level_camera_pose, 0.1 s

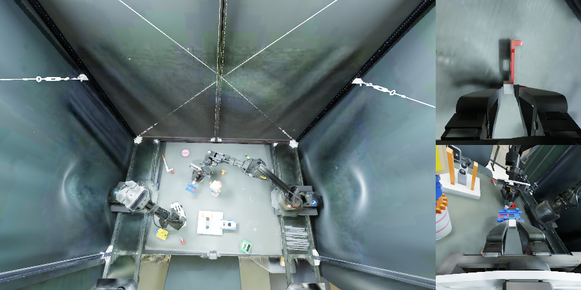R -118 1153 287, -49 29 -82, -80 -52 29, 15. L -205 1232 138, -19 87 46, -33 -50 80, 13. Camera 1252, 3 90 43, 100 -3 0
R471788322451529418420448529015 L449808284481587546467450580013

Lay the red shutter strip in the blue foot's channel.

R471788322451529418420448529000 L449802284481587546467450580002
